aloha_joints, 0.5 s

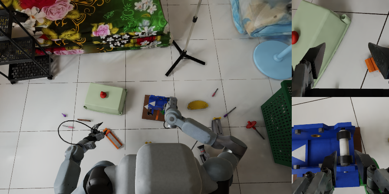R joints -38 55 -31 108 95 -20 76, 449 -117 202, 50 -5 -87, -13 -99 -2, 29. L joints 110 -48 -42 -99 19 -18 22, 300 340 157, 65 -39 -65, -76 -36 -54, 64. Camera 59 51 1515, 32 0 -95, 0 -100 0
[1.913, -0.845, -0.729, -1.722, 0.326, -0.312, 0.376, 0.63, -0.655, 0.959, -0.538, 1.883, 1.651, -0.349, 1.318, 0.29]

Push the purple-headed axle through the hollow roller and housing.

[2.012, -0.972, -0.795, -1.350, -0.123, -0.625, 0.380, 0.63, -0.688, 0.815, -0.435, 1.928, 1.822, -0.284, 1.350, 0.76]
